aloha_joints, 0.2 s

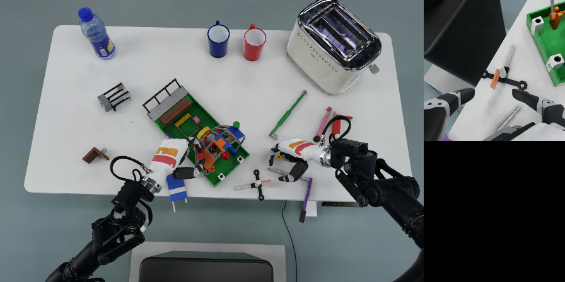R joints 82 -45 -26 74 -55 19 21, 380 -186 104, -46 47 -75, 84 50 -20, 42, tips -8 100 205, -9 164 210, -16 119 145, -37 123 145, -55 128 144. L joints -15 8 -57 -114 108 -12 40, 391 26 179, 9 -78 -62, 99 2 11, 17, tips -16 125 183, -11 171 183, 1 134 131, 21 141 129, 39 150 128. Camera 182 -12 1023, 29 1 -96, 4 -100 0
[-0.267, 0.146, -0.987, -1.984, 1.885, -0.214, 0.696, 0.18, -0.016, 0.125, 0.183, -0.011, 0.171, 0.183, 0.001, 0.134, 0.131, 0.021, 0.141, 0.129, 0.039, 0.150, 0.128, 1.432, -0.785, -0.446, 1.300, -0.955, 0.325, 0.364, 0.40, -0.008, 0.100, 0.205, -0.009, 0.164, 0.210, -0.016, 0.119, 0.145, -0.037, 0.123, 0.145, -0.055, 0.128, 0.144]

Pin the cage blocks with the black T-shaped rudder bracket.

[-0.266, 0.146, -0.987, -1.983, 1.885, -0.214, 0.695, 0.00, -0.016, 0.125, 0.183, -0.011, 0.171, 0.183, 0.001, 0.134, 0.131, 0.021, 0.141, 0.129, 0.039, 0.150, 0.128, 1.411, -0.729, -0.441, 1.250, -0.947, 0.359, 0.365, 0.45, -0.008, 0.100, 0.205, -0.009, 0.164, 0.210, -0.016, 0.119, 0.145, -0.037, 0.123, 0.145, -0.055, 0.128, 0.144]
